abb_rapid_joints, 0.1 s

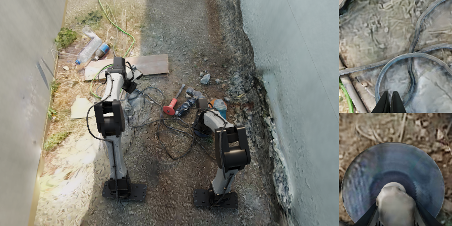R joints 13 106 62 -38 7 33, 341 -150 20, 17 -8 -98, -34 -94 2, 33. L joints 9 133 117 -53 10 42, 537 261 85, 38 -12 -92, -55 -83 -11, 5. Camera -105 0 1001, 48 3 -88, 8 -100 1
T_ROB_R: MoveAbsJ [13.4,105.9,62.2,-37.9,7.0,32.8], vmax, fine, tool0;
T_ROB_R: g_MoveTo 33.4;
T_ROB_L: MoveAbsJ [8.7,133.0,116.9,-52.8,10.3,41.7], vmax, fine, tool0;
T_ROB_L: g_MoveTo 5.0;

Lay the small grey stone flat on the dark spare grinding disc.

T_ROB_R: MoveAbsJ [13.1,107.1,62.7,-36.4,6.4,32.3], vmax, fine, tool0;
T_ROB_R: g_MoveTo 14.8;
T_ROB_L: MoveAbsJ [8.0,128.5,116.5,-58.8,7.0,29.8], vmax, fine, tool0;
T_ROB_L: g_MoveTo 18.6;
